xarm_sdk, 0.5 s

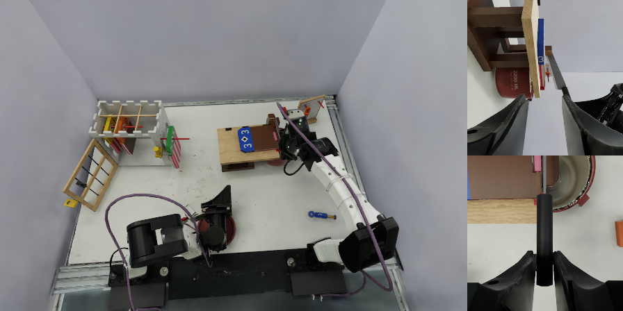R 343 -234 214, 63 3 -78, 5 -100 0, 16. L 237 -12 144, 100 -1 0, 0 0 100, 34. Camera -99 -21 995, 49 -3 -87, -7 -100 -1
right.set_servo_cartesian([342.8, -233.8, 213.6, 179.9, -39.0, 2.7])
right.set_gripper_position(157)
left.set_servo_cartesian([236.9, -12.1, 144.1, 89.9, 0.0, 89.4])
left.set_gripper_position(329)

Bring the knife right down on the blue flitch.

right.set_servo_cartesian([346.1, -231.4, 150.8, 180.3, -42.4, 2.6])
right.set_gripper_position(0)
left.set_servo_cartesian([236.9, -12.1, 143.9, 89.9, -0.1, 89.4])
left.set_gripper_position(332)
